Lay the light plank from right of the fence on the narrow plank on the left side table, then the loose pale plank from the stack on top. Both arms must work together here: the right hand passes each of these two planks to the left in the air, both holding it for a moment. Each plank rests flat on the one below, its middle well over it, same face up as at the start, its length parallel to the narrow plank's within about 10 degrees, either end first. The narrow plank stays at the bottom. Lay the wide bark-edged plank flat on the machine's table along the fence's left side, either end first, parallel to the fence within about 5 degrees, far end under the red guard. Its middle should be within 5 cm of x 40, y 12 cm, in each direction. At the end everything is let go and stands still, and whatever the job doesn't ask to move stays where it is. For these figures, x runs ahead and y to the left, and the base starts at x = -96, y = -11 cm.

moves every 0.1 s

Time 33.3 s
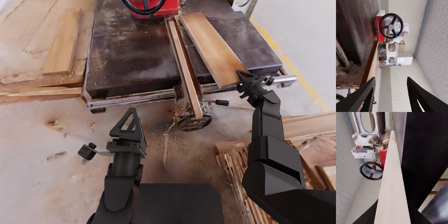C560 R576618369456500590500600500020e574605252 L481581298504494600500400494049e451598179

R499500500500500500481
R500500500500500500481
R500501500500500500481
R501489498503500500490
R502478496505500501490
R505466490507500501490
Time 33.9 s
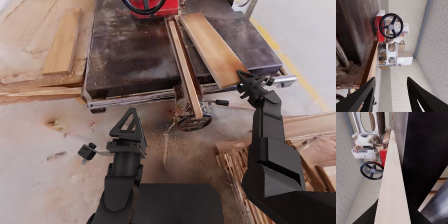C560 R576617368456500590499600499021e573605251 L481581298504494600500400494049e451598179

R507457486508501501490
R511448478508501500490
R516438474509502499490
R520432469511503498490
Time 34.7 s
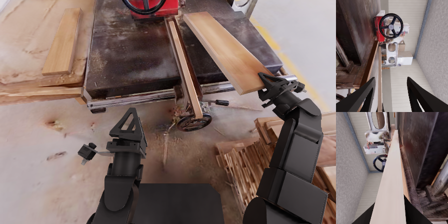C560 R580595343454499589494600498021e571609231 L481581298504494600500400494049e451598179

R509456494511502496490
R507471501508501497490
R507475502508502498490
R508474502508502497490
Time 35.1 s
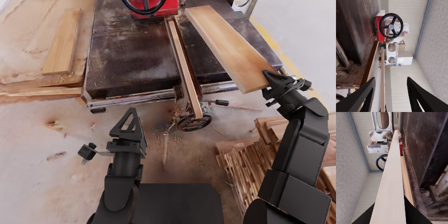C560 R581592342455497589496600501021e571609230 L481581298504494600500400494049e451598179

R507475501507501498490
R505477502506501498490
R503481502506501498490
R501489501504500499490
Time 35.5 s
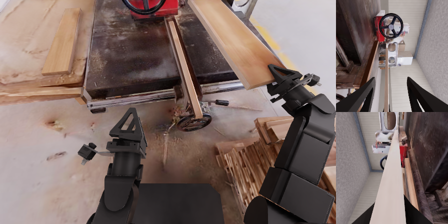C560 R582586343455493589498600506021e572609231 L481581298504494600500400494049e451598179

hold
R501503500
R501503500
R500503500
R500503500
R487501494
R473498488499501500490
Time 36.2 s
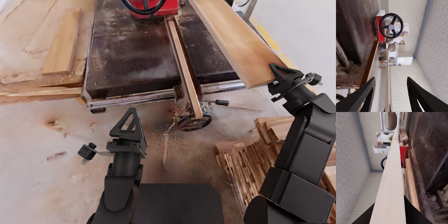C560 R582585342457493590499600507021e570609230 L481581298504494600500400494049e451598179

R463496483500501500490
R455494482501500501490
R454491484
R459491485e488501478
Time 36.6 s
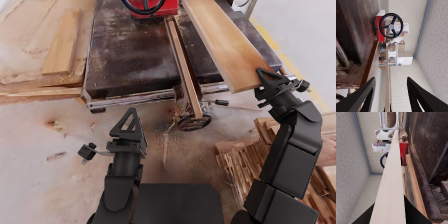C560 R570585337459494591498600506021e561610224 L481581298504494600500400494049e451598179

R459492485501500500490e495500477
R457494484
R457495485501498499490
R455494488501499501490
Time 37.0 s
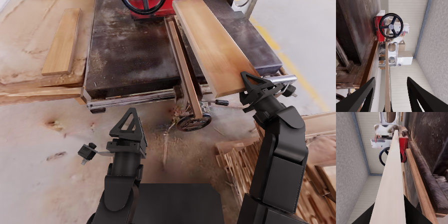C560 R555584332461495592499600505021e557610216 L481581298504494600500400494049e451598179

R455492489502500501490e496499483
R456492489e505499483
R454494486502496498490
R453496488501498499490
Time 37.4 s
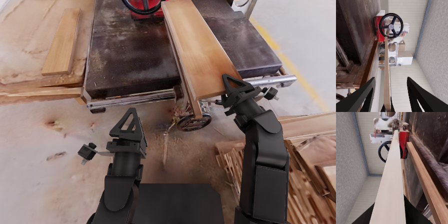C560 R541584329463496593501600505021e556610212 L481581298504494600500400494049e451598179

R456494489e493499491
R455491489502499502490e501500493
R454490487503497500490
R454492487
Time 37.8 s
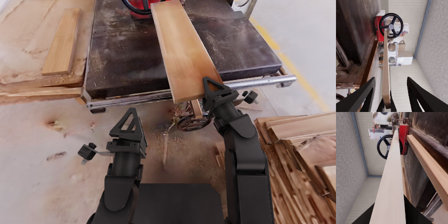C560 R529584327464496593501600505021e554609209 L481581298504494600500400494049e451598179

R455493488501500503490e492500497
R470493493e508502503 Le500501500
R468495491501496500490
R465496491
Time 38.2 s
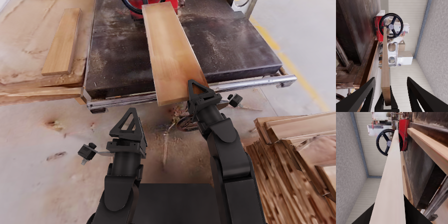C560 R518584325465497594500600504021e554609209 L481581298504494600500400494049e451598179

R470493493e502502507
R471493493502499502490e508502509
R474495493502498499490
R475495495
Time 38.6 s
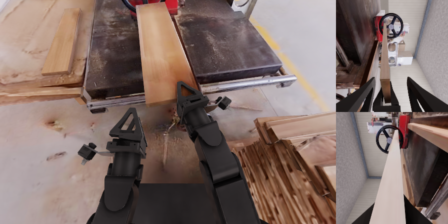C560 R509584323466497594500600504021e557610212 L481581298504494600500400494049e451598179

R476493495e503502512
R479492496e509503515
R482492496503497499490
R482493496
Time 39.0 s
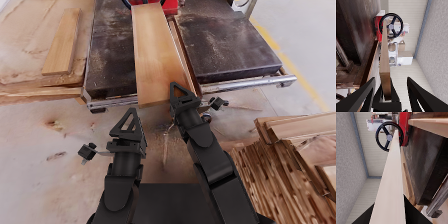C560 R505584322465497594500600504021e559610215 L481581298504494600500400494049e451598179

R484493496e502502510
R484493496e505502513
R484491497503498499490
R487492497503498500490
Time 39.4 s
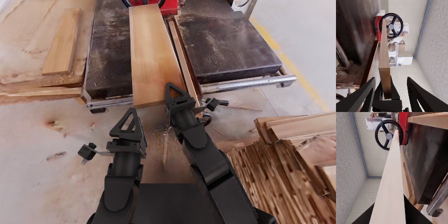C560 R502584322466497594500600503021e561610218 L481581298504494600500400494049e451598179

R490493497
R493492498
R493492498
R493492498
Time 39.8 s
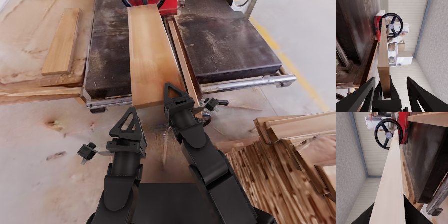C560 R502584322465497594500600503021e561610218 L481581298504494600500400494049e451598179

R493492498
R494493498
R496495499
R498497500
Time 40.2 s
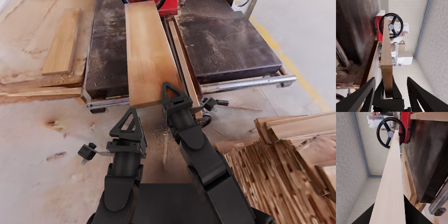C560 R500582321465495593499600505021e560610218 L481581298504494600500400494049e451598180

hold
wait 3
L506503511500499500500
L512505522499497500500
L512503529
